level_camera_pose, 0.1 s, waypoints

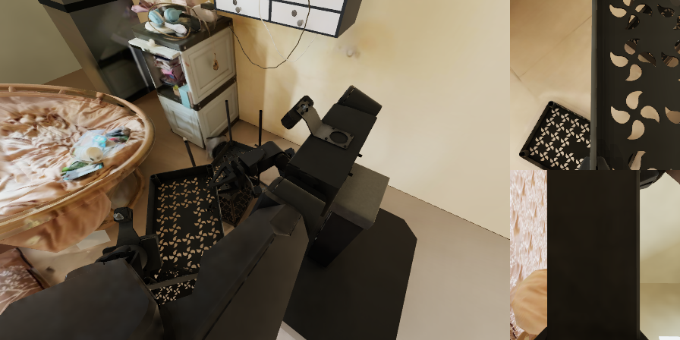R -119 522 352, -78 2 -62, -2 -100 -1, 38. L -260 517 185, -15 77 62, 97 0 24, 3. Camera 1097, 0 78 63, 100 0 0
R470631338422502438498400499038 L435629296485577562597500524003

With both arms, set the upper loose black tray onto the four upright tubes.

R474625343418501442499400500000 L435624303488577563598500518000
